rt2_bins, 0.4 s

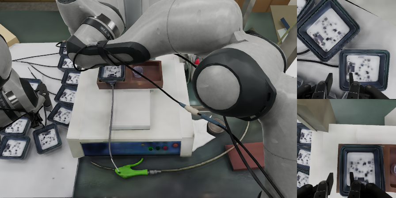R 597 181 296, 24 0 -97, 4 -100 1, 35. L 441 454 87, 0 0 -100, -89 -45 0, 35. Camera -18 -18 947, 56 0 -83, 0 -100 0

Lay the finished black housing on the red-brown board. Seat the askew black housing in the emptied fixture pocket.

0 132 128 111 129 128 130 151 128 129 111 129 127 126 153
